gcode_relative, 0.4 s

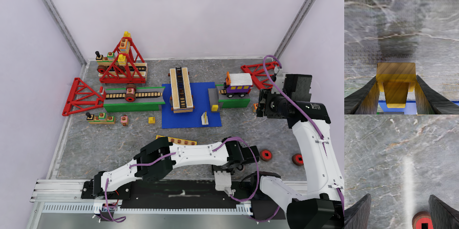R 268 -333 202, 64 -4 -76, -8 -100 -1, 55. L 145 -170 26, 17 -2 -98, 2 100 -2, 31. Camera -110 4 850, 49 3 -87, 1 -100 -3

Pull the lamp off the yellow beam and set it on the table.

T1 G91 G1 X0.0 Y0.0 Z0.0 A0.0 B0.0 C0.0 S54.8
T2 G91 G1 X-0.3 Y-0.1 Z-0.1 A0.2 B0.1 C0.0 S17.0
